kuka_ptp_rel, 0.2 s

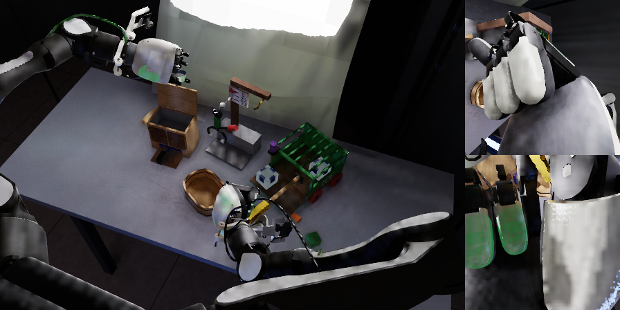R joints -52 -69 30 -139 -53 2, 331 -69 78, 48 -16 -86, -51 -85 -12, 17, tips 31 94 75, 35 54 80, 26 77 6, 42 73 -5, 58 70 -17. L joints 2 -49 86 106 -62 22, 532 249 237, 42 2 -91, 6 -100 1, 39, tips 18 -101 73, 21 -41 88, 10 -74 11, 26 -74 1, 43 -74 -10. Camera -126 -221 880, 57 27 -77, 41 -91 0

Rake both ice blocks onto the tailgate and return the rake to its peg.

R: PTP_REL {A1 2.32, A2 3.23, A3 4.00, A4 -2.87, A5 6.03, A6 5.98}
R: GRIP(0.0)
L: GRIP(45.0)
